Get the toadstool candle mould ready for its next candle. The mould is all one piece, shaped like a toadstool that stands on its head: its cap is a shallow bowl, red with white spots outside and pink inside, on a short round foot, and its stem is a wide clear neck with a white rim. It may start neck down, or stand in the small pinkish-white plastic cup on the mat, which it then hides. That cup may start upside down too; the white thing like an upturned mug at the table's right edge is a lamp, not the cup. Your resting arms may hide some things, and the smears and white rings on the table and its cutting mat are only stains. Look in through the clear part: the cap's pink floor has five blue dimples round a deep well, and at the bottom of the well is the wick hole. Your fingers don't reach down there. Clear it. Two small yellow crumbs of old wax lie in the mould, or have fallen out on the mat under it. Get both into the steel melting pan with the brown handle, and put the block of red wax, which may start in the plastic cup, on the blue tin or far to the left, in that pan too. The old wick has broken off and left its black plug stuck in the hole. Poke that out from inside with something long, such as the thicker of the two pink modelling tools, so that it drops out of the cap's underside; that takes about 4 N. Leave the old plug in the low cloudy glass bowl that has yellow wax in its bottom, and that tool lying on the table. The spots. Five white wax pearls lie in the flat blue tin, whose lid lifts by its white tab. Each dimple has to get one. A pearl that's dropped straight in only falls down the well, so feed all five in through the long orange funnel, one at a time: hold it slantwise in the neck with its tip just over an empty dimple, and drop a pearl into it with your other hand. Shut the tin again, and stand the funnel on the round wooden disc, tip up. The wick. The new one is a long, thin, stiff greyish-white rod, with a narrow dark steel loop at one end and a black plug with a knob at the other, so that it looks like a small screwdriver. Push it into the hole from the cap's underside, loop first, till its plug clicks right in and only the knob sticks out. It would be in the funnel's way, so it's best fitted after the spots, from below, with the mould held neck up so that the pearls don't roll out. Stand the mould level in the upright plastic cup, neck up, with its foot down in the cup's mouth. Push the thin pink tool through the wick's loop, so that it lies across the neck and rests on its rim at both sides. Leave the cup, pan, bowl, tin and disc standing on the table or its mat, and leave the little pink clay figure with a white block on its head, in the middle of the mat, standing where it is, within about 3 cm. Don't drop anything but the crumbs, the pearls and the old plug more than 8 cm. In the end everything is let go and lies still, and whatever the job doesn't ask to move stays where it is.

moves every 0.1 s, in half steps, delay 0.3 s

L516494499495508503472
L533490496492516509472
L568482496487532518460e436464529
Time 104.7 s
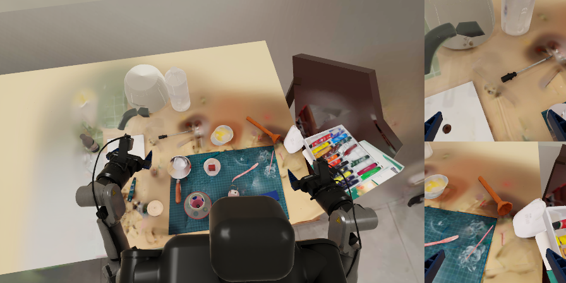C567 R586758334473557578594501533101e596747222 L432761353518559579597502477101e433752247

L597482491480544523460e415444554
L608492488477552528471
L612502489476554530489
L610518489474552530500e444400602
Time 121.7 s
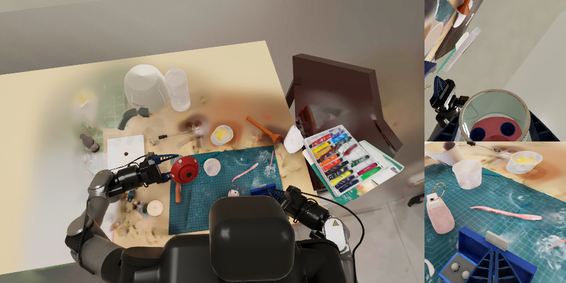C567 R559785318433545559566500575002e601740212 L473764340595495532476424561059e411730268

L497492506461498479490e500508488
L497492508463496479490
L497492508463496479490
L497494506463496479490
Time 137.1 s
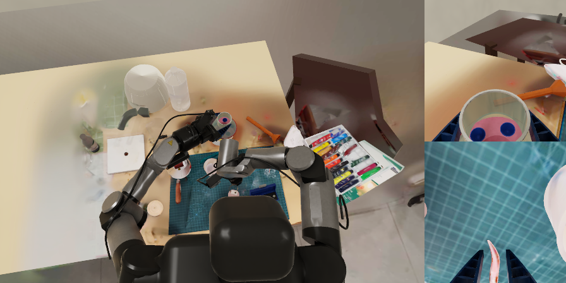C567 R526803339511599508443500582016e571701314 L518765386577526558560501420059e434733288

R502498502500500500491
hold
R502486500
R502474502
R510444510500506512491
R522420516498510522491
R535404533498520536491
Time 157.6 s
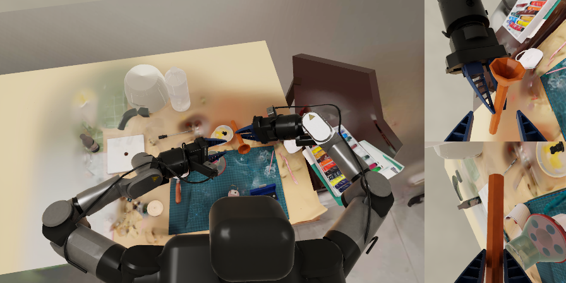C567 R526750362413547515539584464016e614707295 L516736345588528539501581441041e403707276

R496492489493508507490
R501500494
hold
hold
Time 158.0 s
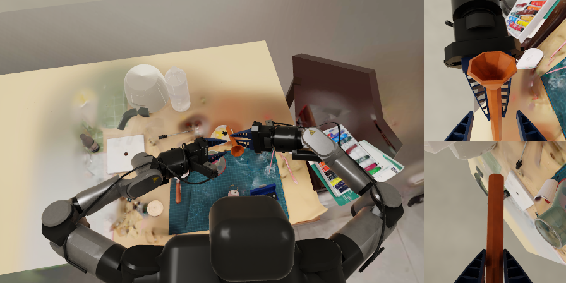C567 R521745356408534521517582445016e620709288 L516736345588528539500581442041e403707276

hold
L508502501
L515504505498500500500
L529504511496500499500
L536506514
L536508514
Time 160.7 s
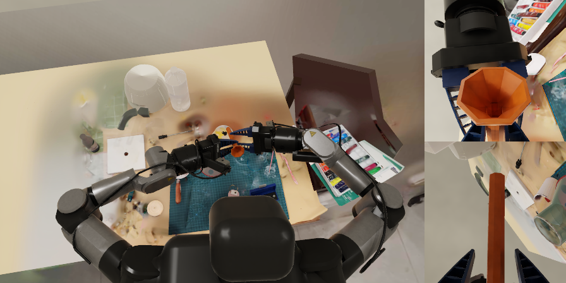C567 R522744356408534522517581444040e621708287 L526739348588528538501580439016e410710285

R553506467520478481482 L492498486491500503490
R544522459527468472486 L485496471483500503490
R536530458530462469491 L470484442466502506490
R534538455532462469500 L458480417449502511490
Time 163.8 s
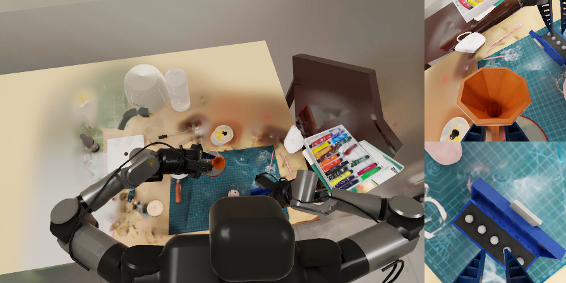C567 R559793311476596515555501584018e630702275 L509758339584550518493545411016e406712278

R498506500
R496510499
R496512499
R498506500
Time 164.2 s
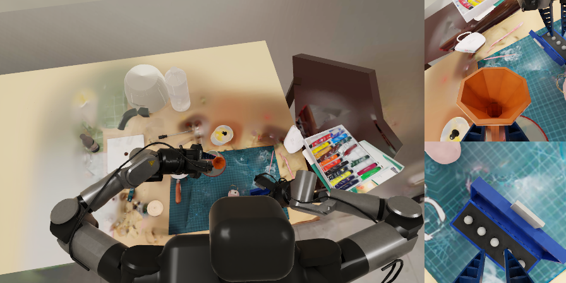C567 R559794311476596515555501584018e630704275 L509758339584550518493545411016e406712278

R498506500
R498508502
R496510501
R498508502
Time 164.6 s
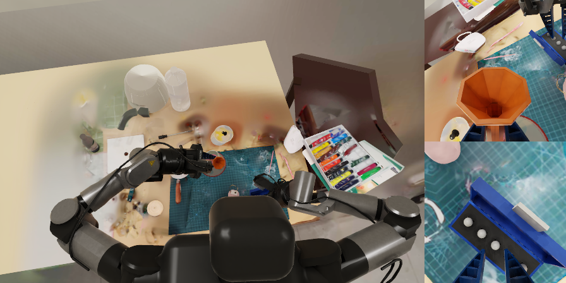C567 R558796311476596515555501584018e629705276 L509758339584550518493545411016e406712278

R498508500
R498508500
R498510500
R498508502
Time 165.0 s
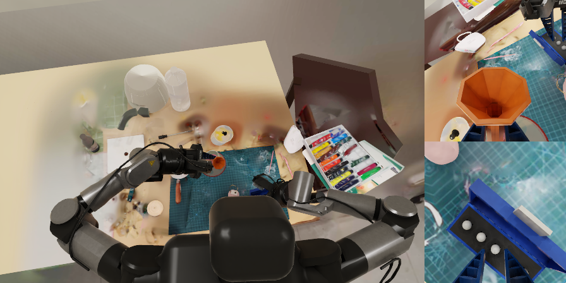C567 R558797312476596515555501584018e629706276 L509758339584550518493545411016e406712278

R498506502
R498506502
R498508502
R498510500
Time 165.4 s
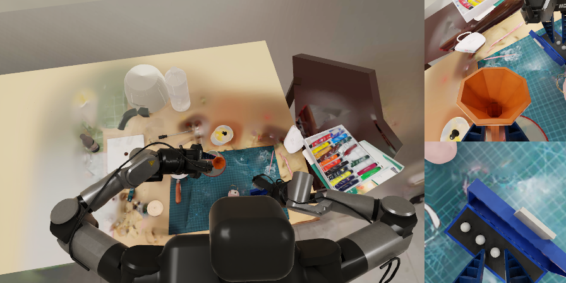C567 R557799312476596515555501584018e628708276 L509758339584550518493545411016e406712278

R498510500
R500500500
R500500500
hold
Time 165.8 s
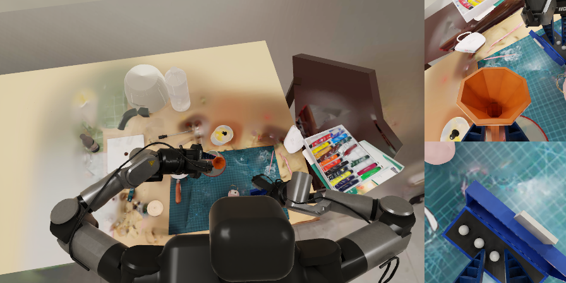C567 R557800312476596515555500584018e628708276 L509758339584550518493545411016e406712278

hold
R500500500500500500487
R500500500500500500487
R500500498500500500495
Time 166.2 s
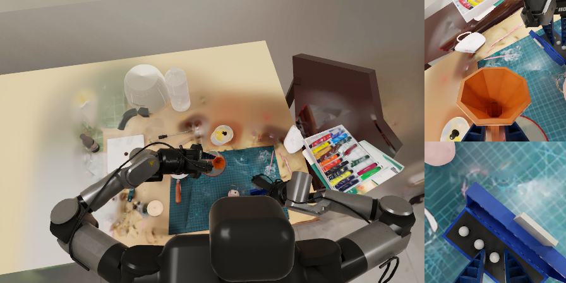C567 R557800312476596515555501584018e628709276 L509758339584550518493545411016e406712278

hold
hold
hold
R500488500
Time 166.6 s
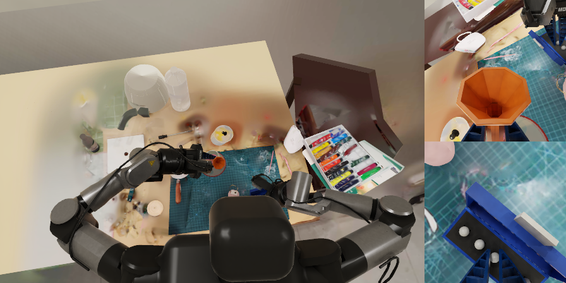C567 R557800313476596515555501584008e628708276 L509758339584550518493545411016e406712278

R500476500
R495448505504498503500
R488426510505498507500
R468414521511492518500
R450410530515488529500
R439410534516488535500
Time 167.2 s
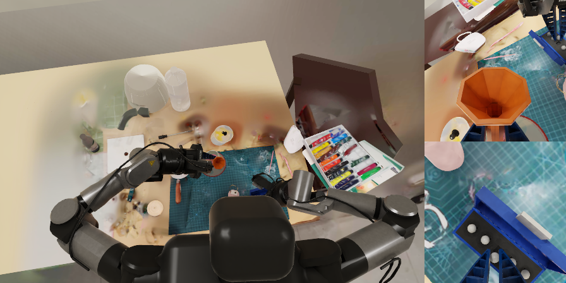C567 R556793312475596515554502584008e629704276 L509758339584550518493545411016e406712278

R435410537520486538500
R433410537519486540500e509484481
R435412535517488540500e507496485
R437414538517488540500
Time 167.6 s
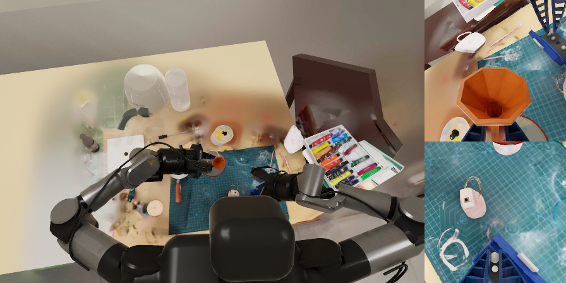C567 R544775317452585521546504589008e632695274 L509758339584550518493545411016e406712278

R437414536517488540500
R435414537517488540500
R431412537517488540500
R437432534514490535500
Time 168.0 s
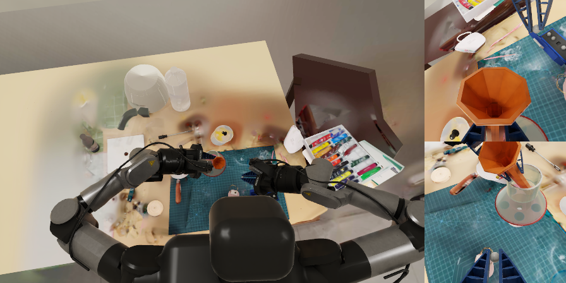C567 R529756324427564524534504594008e633695272 L509758339584550518493545411016e406712278

R444452529511492528500
R458488519505496517500
R468514511503498507500e476548512
R479522504
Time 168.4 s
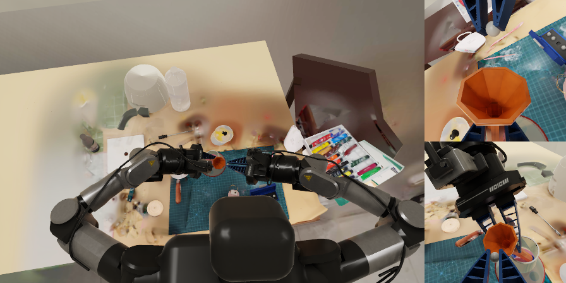C567 R516740331411540522524500597008e630704274 L509758339584550518493545411016e406712278

R485516503
R493508503
hold
R500498502500500502510
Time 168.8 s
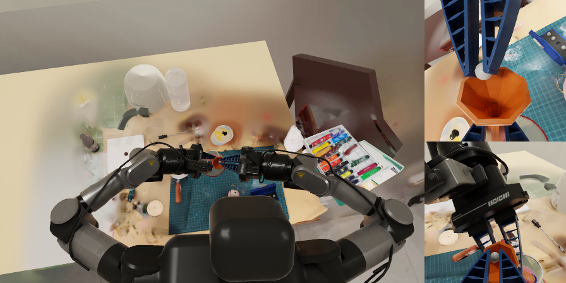C567 R510742332409535522523499597008e626712277 L509758339584550518493545411016e406712278

R500498502500500500510
R500498502500500500507
hold
hold
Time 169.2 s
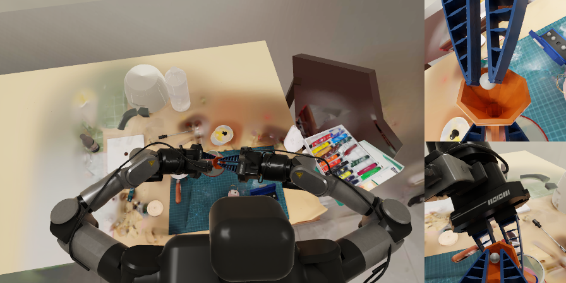C567 R509743333409534521523500597013e625713277 L509758339584550518493545411016e406712278

hold
hold
hold
hold
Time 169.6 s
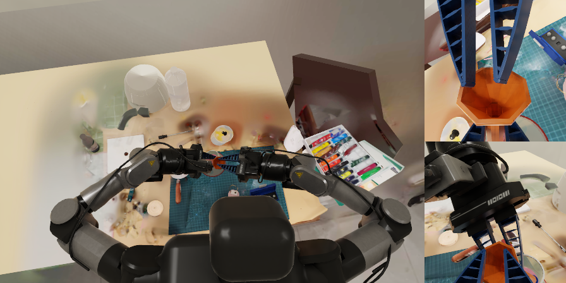C567 R509743333409534521523500597017e625713277 L509758339584550518493545411016e406712278

hold
hold
R509496497 L498498500503500496490
R515492495498502498500 L496498497503500492490
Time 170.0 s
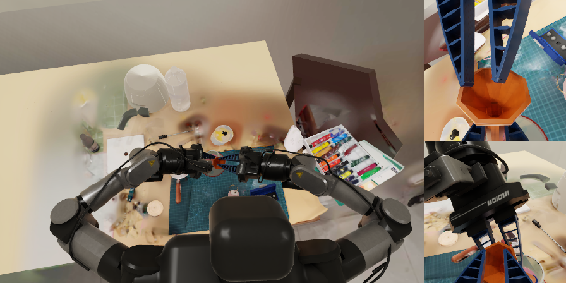C567 R509743333409534521523499597017e626713277 L509758339584550518493545411016e406712278

R533508485496504487500 L492496497503500482490
R545526477494504477500 L489494496504500476490
R554556469490504466500 L482496497502498468490
R559576464488504461500 L480494497501498462490
R560584460489506459500 L477498502495496460490
